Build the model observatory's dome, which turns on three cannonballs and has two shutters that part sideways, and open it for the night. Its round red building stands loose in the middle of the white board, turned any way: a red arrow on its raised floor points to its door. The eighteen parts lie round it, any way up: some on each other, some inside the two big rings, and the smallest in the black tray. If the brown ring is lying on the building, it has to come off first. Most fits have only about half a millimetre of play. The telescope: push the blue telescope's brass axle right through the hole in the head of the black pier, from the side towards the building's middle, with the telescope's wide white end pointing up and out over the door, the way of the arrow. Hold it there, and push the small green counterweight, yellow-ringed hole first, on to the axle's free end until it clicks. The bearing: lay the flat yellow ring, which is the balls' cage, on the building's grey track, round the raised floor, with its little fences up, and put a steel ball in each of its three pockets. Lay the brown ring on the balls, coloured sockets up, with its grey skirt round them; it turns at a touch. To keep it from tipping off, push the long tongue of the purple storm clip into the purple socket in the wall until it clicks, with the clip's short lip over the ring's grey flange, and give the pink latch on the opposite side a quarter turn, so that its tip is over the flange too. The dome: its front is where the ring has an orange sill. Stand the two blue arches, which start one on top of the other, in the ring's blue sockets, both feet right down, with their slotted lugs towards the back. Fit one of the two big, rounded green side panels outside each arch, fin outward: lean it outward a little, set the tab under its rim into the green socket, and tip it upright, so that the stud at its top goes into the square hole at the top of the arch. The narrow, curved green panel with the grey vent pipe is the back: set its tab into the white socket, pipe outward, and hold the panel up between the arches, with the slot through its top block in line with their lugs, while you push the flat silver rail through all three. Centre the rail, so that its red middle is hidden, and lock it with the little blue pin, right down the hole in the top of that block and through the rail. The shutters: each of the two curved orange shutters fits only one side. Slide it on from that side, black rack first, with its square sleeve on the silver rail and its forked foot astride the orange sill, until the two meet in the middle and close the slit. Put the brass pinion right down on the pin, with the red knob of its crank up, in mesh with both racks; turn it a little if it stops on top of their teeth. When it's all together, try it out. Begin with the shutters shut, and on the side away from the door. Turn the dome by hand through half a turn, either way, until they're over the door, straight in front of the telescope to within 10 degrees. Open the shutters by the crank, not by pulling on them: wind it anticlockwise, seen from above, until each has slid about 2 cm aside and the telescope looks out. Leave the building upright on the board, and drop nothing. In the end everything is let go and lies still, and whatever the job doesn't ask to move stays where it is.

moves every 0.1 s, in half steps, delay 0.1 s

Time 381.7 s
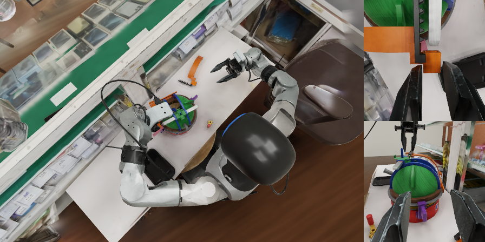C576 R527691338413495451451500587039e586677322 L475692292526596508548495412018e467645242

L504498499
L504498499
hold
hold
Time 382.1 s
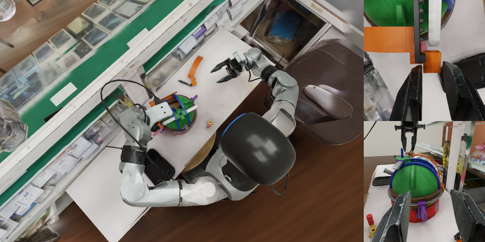C576 R527691338413495451451500587039e586677322 L475692292526596508547495412018e467645242

hold
hold
L502500500498500500490
L504500499
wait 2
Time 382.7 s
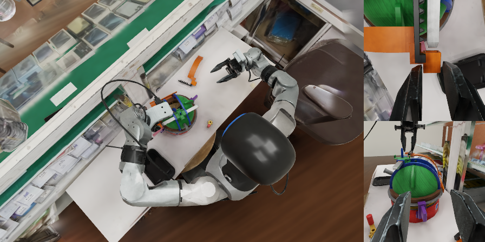C576 R527691338413495451451500587039e586677322 L476692292527596508547494412018e467645242

L502500502
L505500503
L505500503
L503498504e505484505
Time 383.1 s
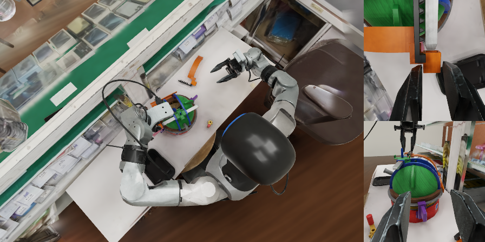C576 R527691338413495451451500587039e586677322 L477692291527596507547493412018e467645242

L503498504e505482505
L504502501
L504506501
L507502505
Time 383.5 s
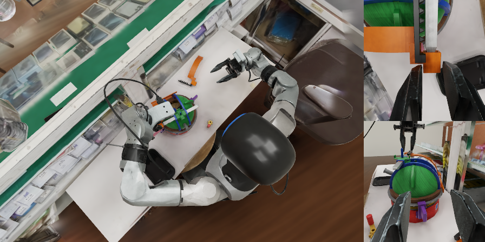C576 R527691338413495451451500587039e586677322 L477692292527596507547493412018e467643243

L509500506
L512500508
L509500506
L509500506
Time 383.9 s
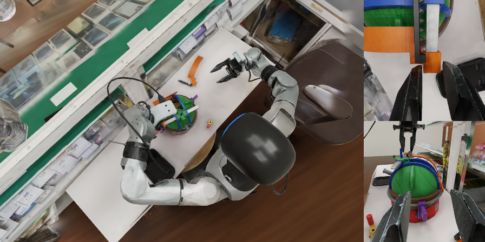C576 R527691338413495451451500587039e586677322 L479692293527596507548493412018e467643244

L507500505e505488507
L503500504e505488505
hold
L498504500
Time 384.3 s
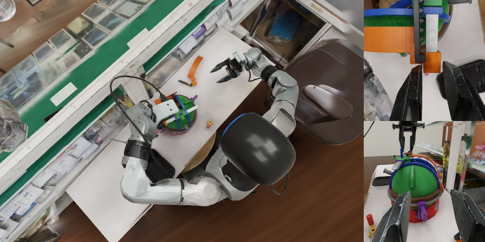C576 R527691338413495451451500587039e586677322 L480692293527596507547493412018e468641245

hold
hold
hold
hold
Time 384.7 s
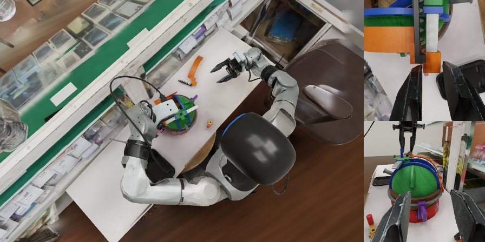C576 R527691338413495451451500587039e586677322 L480692293527596507547493412018e468641245

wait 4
L502500500
L509500502
L515500505
L522500508
L522500510
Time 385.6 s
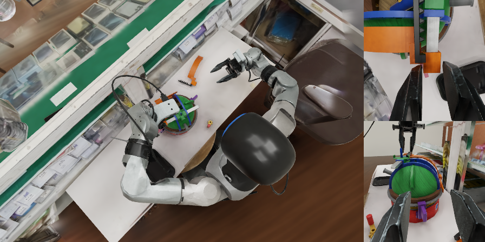C576 R527691338413495451451500587039e586677322 L481692294526596507548493412018e468641246

L516500509
L512500508
L511500506
L514500508
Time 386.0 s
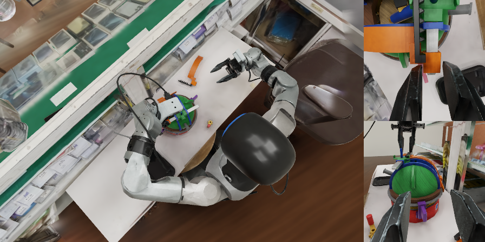C576 R527691338413495451451500587039e586677322 L484692295526596507548493412018e469640247

L509500506
L509500506
L511500506
L511500506
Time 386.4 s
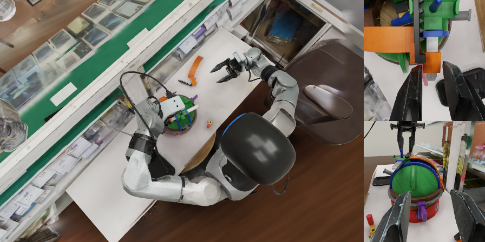C576 R527691338413495451451500587039e586677322 L485692296527596507547493412018e469640249

L507500503
L504500501
hold
hold
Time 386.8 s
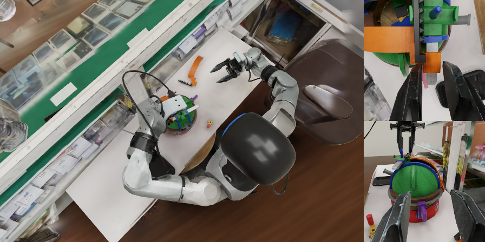C576 R527691338413495451451500587039e586677322 L486692297526596507548493412018e469640249

L502500500500498502490
L502500498500496502490
L506500501
L509500502
